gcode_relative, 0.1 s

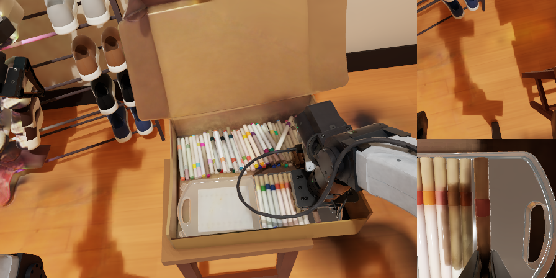R 267 -185 45, 25 7 -97, 25 -97 0, 9. L 279 361 279, 47 3 -88, 4 -100 -1, 98. Camera -35 -98 589, 60 21 -77, 20 -97 -11

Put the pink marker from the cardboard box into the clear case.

T1 G91 G1 X1.0 Y0.2 Z-4.2 A0.0 B0.0 C0.0 S4.5
T2 G91 G1 X0.0 Y0.0 Z0.0 A0.0 B0.0 C0.0 S98.2
